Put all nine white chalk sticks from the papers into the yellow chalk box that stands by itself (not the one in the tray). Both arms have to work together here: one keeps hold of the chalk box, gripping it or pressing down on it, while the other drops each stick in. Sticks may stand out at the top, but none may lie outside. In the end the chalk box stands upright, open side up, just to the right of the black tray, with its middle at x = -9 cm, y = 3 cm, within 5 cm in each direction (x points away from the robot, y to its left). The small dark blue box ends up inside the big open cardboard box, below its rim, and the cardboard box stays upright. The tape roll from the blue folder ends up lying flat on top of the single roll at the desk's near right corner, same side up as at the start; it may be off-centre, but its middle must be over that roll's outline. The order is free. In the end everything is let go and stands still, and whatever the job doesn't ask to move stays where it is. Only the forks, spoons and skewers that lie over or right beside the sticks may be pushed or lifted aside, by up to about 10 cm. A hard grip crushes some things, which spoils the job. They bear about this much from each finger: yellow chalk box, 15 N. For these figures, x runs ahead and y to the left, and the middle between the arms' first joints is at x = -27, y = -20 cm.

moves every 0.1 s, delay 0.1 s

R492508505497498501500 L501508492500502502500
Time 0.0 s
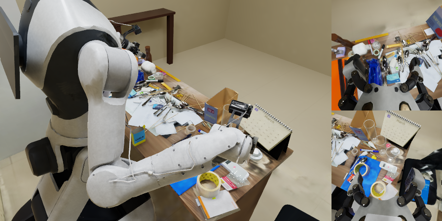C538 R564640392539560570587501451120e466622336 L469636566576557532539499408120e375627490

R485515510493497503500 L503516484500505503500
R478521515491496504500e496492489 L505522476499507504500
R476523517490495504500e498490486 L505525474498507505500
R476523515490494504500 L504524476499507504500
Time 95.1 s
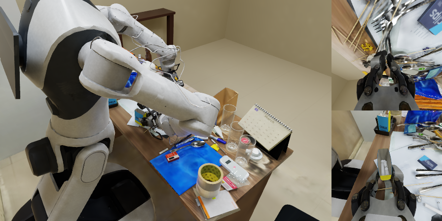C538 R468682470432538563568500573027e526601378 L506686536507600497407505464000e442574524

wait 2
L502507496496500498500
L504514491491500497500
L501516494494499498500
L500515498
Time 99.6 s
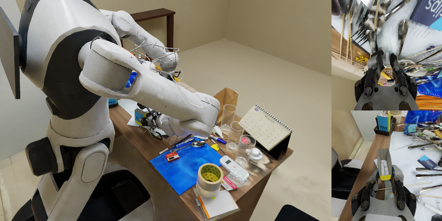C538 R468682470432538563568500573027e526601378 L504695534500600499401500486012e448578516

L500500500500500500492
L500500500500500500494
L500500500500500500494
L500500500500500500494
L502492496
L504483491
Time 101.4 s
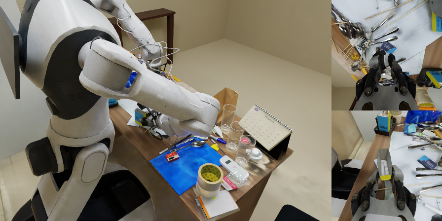C538 R468682470432538563568500573027e526601378 L491674507514598483411505455007e434550533

L483482469493491496494
L489488480496495498494
L489489480496495498494
L487487475495492497494
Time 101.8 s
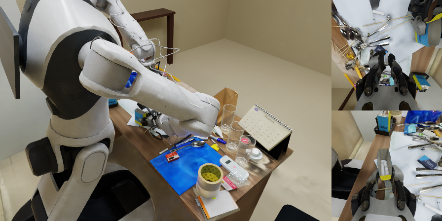C538 R468682470432538563568500573027e526601378 L486669498520596479417505445007e427549537

L482484469494492497494
L489490481496496498494
L489493480495494498494e485508508
L486492474494490496494e481512510
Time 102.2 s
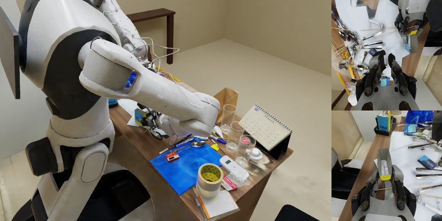C538 R468682470432538563568500573027e526601378 L481664489526593475423505436007e421548540

L482493468493491497494
L483497471493492498494
L487500475494492497494
L487501479495493498494
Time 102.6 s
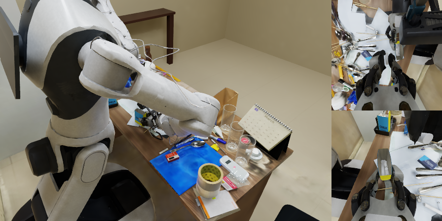C538 R468682470432538563568500573027e526601378 L475662478535589472433503426007e416553542

L490501482496495499494
L494501488497497499494
L496504492e496511502
L497506495499499499494e497512501
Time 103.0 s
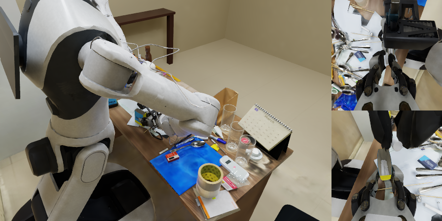C538 R468682470432538563568500573027e526601378 L472663472538587470437501422007e415557543

L497507495
L498506496499498500494
L498506496
L498506496499499500494
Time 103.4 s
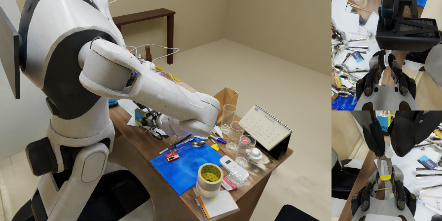C538 R468682470432538563568500573027e526601378 L471665471539587470439500421007e415560543

L498506496
L499504498
hold
hold
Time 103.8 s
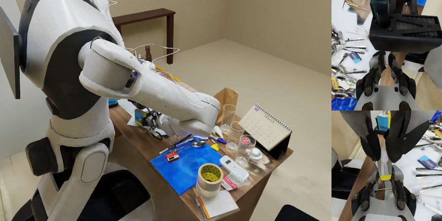C538 R468682470432538563568500573027e526601378 L471667470540587470439500420007e415562543

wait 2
L500500500500499499514
L500500500500499500511
L498500499500500500508
hold
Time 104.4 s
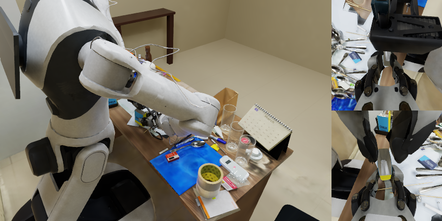C538 R468682470432538563568500573027e526601378 L471667470540586470440500420016e415562543

hold
hold
L506495507500494502500
L512489513500488504500
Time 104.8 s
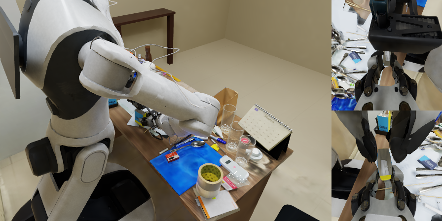C538 R468682470432538563568500573027e526601378 L471667470540587471441500419016e415562543

L521488519501484505500
L524492523501483505500
L525499520502483505500
L522504515502482506500
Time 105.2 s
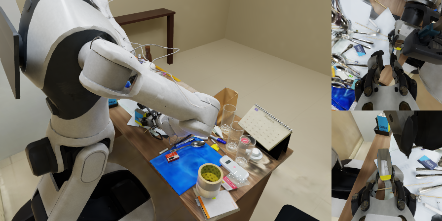C538 R468682470432538563568500573027e526601378 L477664477538590480461496408016e416562543

L522510507501482506500e516521492
L524515503501483506500e519525489
L526520497500483506500
L528523494500484505500
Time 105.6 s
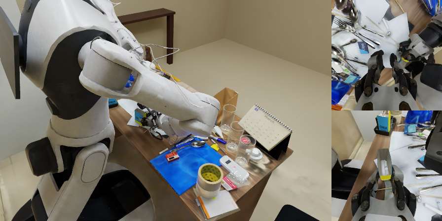C538 R468682470432538563568500573027e526601378 L485668481534594491484496401016e421568540

L520517495500489504500
L518517494500488505500
L521519494501485505500
L515514493500490503500
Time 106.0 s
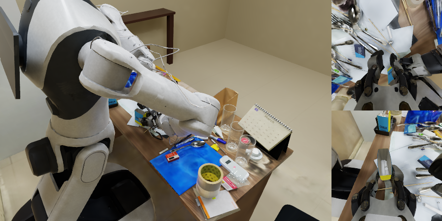C538 R468682470432538563568500573027e526601378 L495676479528596499507497400016e431577533

L513512494500492503500
L508508498500495502500
L504503497
hold
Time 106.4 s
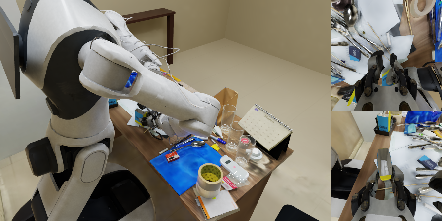C538 R468682470432538563568500573027e526601378 L499680477525597501517497401016e436582527

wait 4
L506505499500496505500
L512511498499493510500
L519514498499491512500
L521516500499490513500
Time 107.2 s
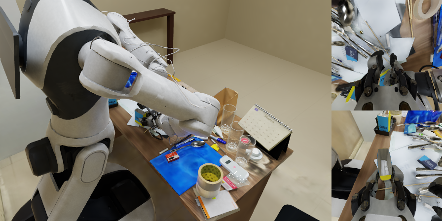C538 R468682470432538563568500573027e526601378 L502683476514599501523498403016e441583522

L517515500499491510500
L512514502500493508500
L505515502500497505500
L504515501
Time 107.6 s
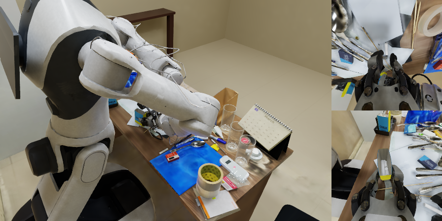C538 R468682470432538563568500573027e526601378 L507689475501600500533500406016e448586510

L500515501
L500514500
L500509501501500500484
L500504501501500499484
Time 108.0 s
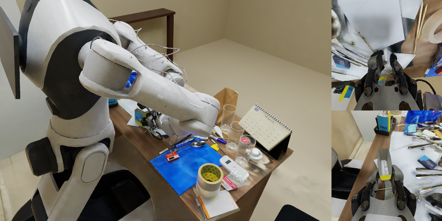C538 R468682470432538563568500573027e526601378 L508694475499600500534500406012e449589506

L500501501500500499492
L499500501500500500494
L499500502500500500494
L500500501500500500494
